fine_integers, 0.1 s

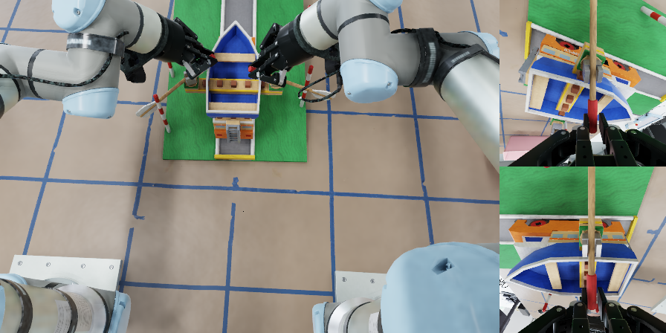R 491 -40 250, 10 58 -81, -99 -4 -15, 17. L 514 60 254, 36 -52 -78, 90 42 13, 18. Camera -4 -44 900, 39 1 -92, 5 -100 1
49080,-3952,24955,-18978,17445,4503,1746,51369,6004,25413,13849,20721,-3221,1781

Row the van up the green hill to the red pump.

49505,-3984,25027,-18970,17450,4495,1796,51749,6089,25493,13506,20845,-3125,1824
